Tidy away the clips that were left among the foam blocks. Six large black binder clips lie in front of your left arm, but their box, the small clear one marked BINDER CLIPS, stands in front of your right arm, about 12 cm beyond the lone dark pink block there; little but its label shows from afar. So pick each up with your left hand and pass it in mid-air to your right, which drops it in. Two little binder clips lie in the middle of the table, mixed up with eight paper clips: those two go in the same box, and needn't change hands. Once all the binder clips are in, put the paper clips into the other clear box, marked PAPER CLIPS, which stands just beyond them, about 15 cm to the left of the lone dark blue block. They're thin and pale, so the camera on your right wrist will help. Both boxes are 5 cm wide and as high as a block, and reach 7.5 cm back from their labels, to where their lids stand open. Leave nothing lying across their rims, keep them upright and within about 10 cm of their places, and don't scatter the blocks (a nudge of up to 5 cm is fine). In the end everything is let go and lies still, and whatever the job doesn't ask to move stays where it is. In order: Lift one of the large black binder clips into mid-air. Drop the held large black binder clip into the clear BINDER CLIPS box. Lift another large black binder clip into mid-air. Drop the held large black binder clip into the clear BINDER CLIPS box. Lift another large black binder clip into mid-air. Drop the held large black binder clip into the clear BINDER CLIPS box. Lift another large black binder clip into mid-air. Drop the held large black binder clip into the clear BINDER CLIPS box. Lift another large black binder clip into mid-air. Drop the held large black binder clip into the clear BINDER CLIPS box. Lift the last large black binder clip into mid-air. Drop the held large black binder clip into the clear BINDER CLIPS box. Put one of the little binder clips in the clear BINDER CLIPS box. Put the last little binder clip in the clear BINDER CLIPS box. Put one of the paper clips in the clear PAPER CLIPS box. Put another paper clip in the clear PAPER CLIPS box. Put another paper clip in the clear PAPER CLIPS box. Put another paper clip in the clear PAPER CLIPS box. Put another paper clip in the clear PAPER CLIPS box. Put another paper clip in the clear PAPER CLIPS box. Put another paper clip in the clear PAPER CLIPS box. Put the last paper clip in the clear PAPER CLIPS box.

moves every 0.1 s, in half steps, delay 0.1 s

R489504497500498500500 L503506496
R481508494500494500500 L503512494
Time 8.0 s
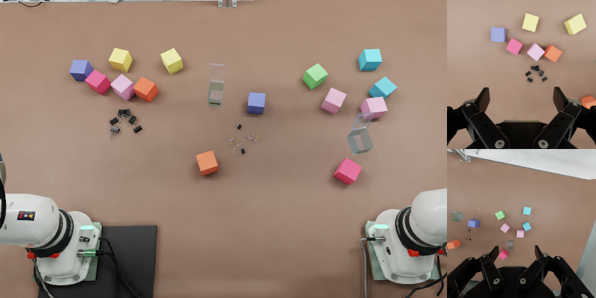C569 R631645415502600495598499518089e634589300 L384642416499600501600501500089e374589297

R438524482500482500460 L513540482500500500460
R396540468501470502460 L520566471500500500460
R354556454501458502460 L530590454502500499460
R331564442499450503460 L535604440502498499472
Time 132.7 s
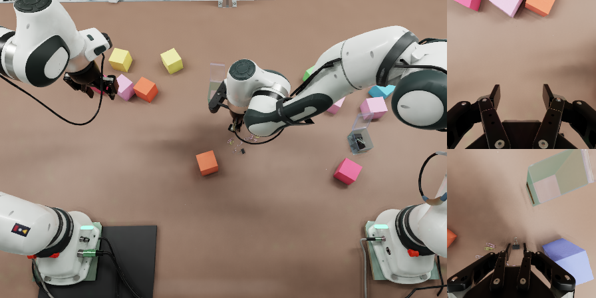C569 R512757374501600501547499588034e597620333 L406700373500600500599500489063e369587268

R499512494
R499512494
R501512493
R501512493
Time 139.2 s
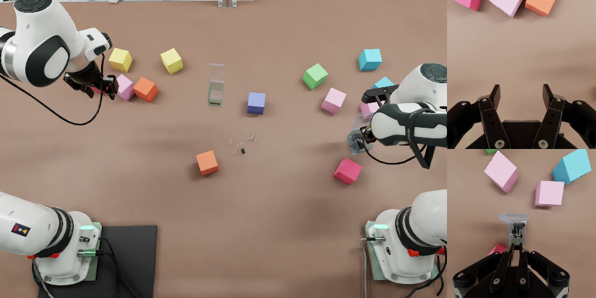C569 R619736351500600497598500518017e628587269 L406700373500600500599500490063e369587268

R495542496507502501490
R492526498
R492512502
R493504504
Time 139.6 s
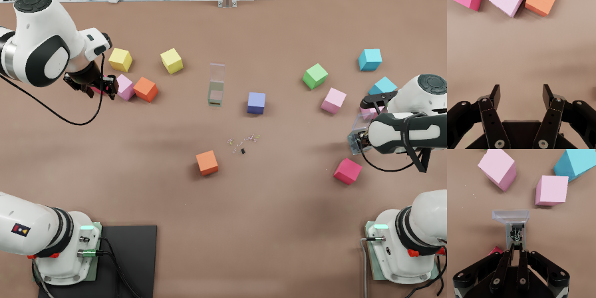C569 R620741350500600498598500518017e628587275 L406700373500600500599500490063e369587268

R493500504
R493498504
R493498504
R494482501503498501514
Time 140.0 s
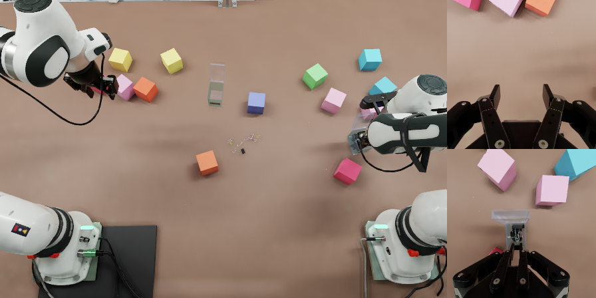C569 R620741350500600499598500518017e628587275 L406700373500600500599500490063e369587268

R496466500503496501512
R493438499501500502512
R491410500500502500505
R454412503503518501500
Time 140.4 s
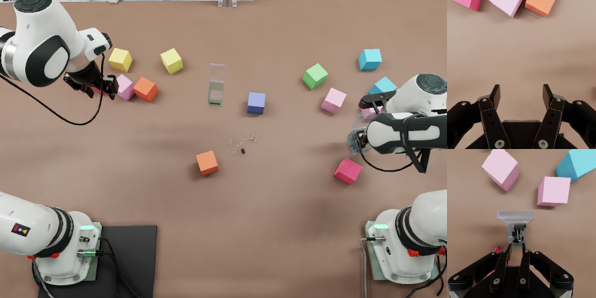C569 R618738350500600497598501519029e628587271 L406700373500600500599500490063e369587268

R417426502504534500500
R367450498505554497500e479512445
R334472493503566496500e468506488
R315482494499572498500
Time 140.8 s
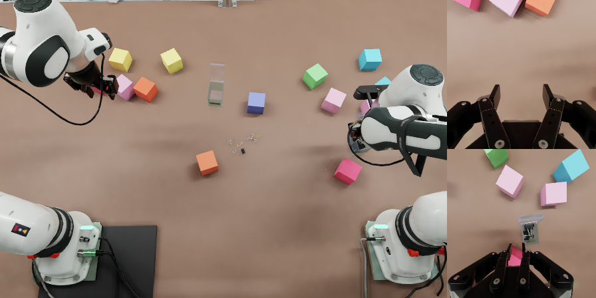C569 R602729350500600501600500496029e626588262 L406700373500600500599500490063e369587268

R307488496497576499500
R301494499495578503500
R299500503491580505500
R311514509491578505500
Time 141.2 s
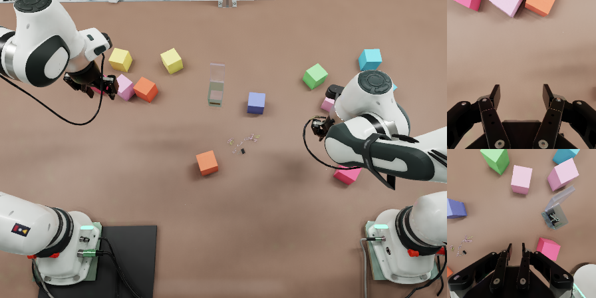C569 R572728347501600504591501458029e621589266 L406700373500600500599500490063e369587268

R362514518491558505500
R379522520491550505500
R403518523494542506500
R400526521493542504500
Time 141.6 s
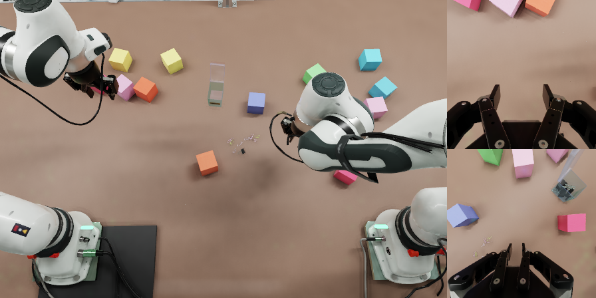C569 R553730347502600503576500435029e618589283 L406700373500600500599500490063e369587268

R396538518494540506500
R372556515493550508500
R389558513490544508500e489564679
R372578511491552505500
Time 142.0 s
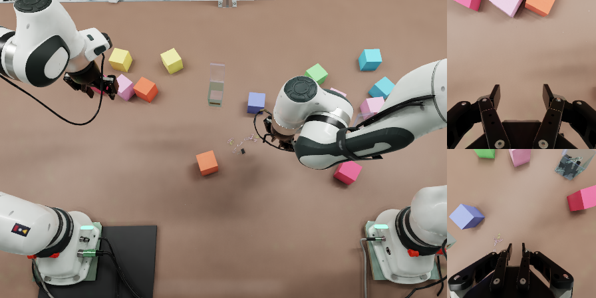C569 R537735347499600502560502420029e618593306 L406700373500600500599500490063e369587268

R357588517494558501500
R371572523498554496500
R394556526500544496500
R442534536503528494500e441544525
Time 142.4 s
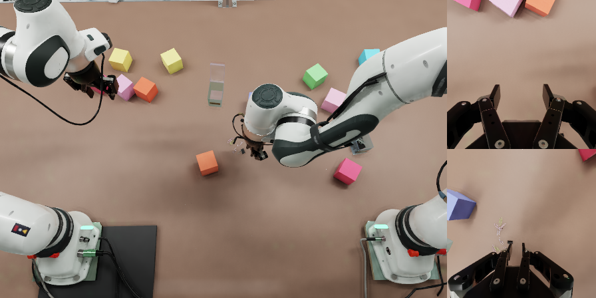C569 R516745343497600497538499408029e609603321 L406700373500600500599500490063e369587268

R481516545505516493500e463520504
R506506545507510492500
R513498536505508493500
R517496532505506493500
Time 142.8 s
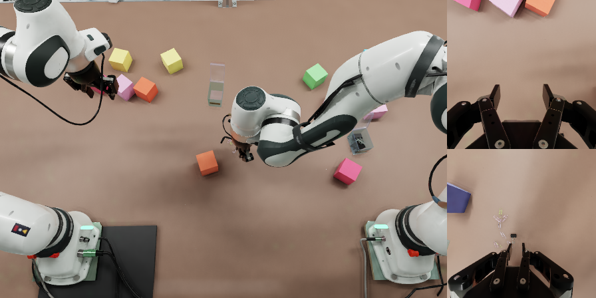C569 R511748345497600498534499406029e603608324 L406700373500600500599500490063e369587268

R518496529505506493500
R516496525504504495500
R509496516
R507496508
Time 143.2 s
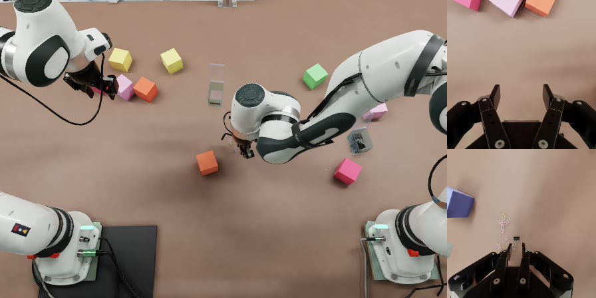C569 R513748348499600499532499405029e603608324 L406700373500600500599500490063e369587268

R504496503
R503496501
R503496501
R504498503
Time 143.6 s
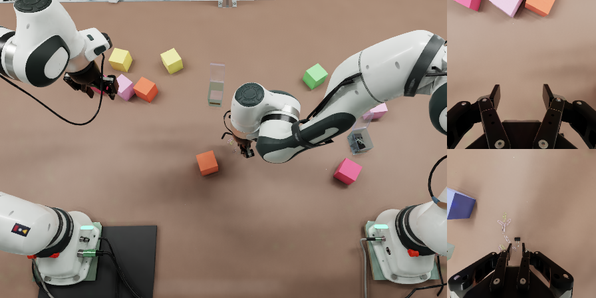C569 R513748348499600499531500405029e603608324 L406700373500600500599500490063e369587268

R504498503
R505500502
R504502500
R504502498
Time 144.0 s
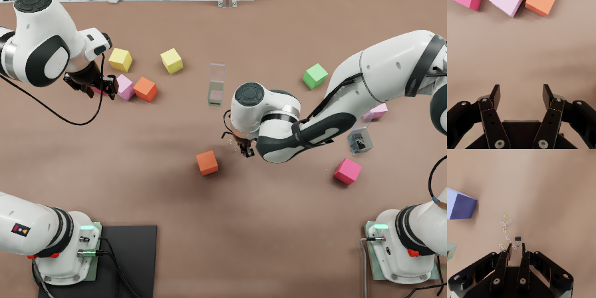C569 R513747349499600500531500405029e603607323 L406700373500600500599500490063e369587268

R504502498
R504502498
R506504499
R510504501
R516516505
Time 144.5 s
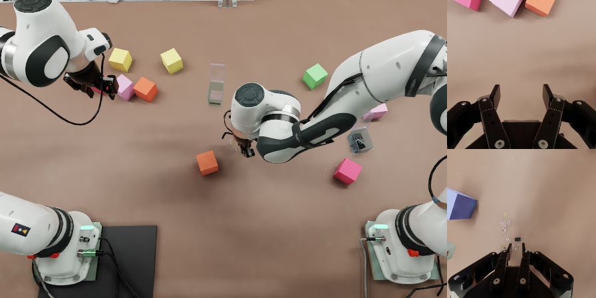C569 R514747349500600500532500405029e603608323 L406700373500600500599500490063e369587268

R522526506
R517536507e487506498
R508540502e479512500
R499534498
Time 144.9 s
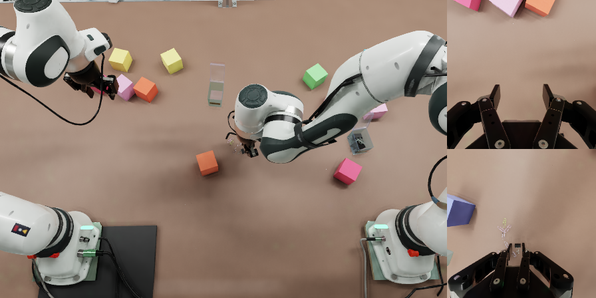C569 R517751350501600501531500405029e603608323 L406700373500600500599500490063e369587268

R491526491
R486522492
R486522492
R487522493496500505500e481512499
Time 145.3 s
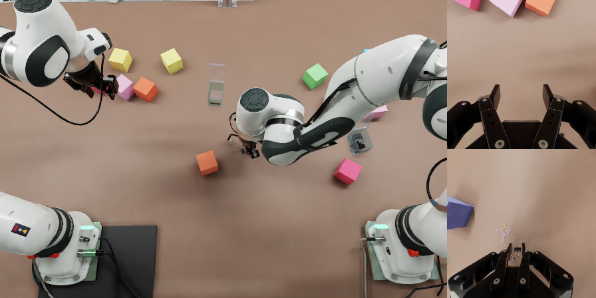C569 R518753351501600502532502405029e601608322 L406700373500600500599500490063e369587268

R487520493496502505500e480510497
R486518492495502503500
R487514489493500504500
R486512492493500504500
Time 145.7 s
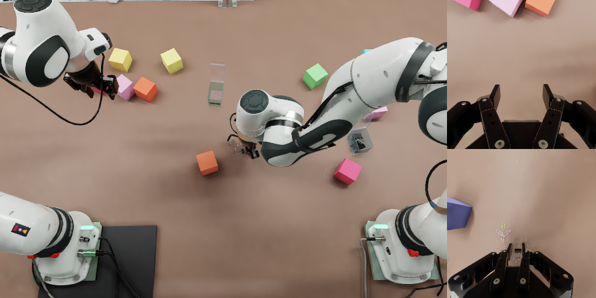C569 R518754350501600502531502405029e599608322 L406700373500600500599500490063e369587268

R488510495495498503500
R492512498
R494510497
R495508498498496501472
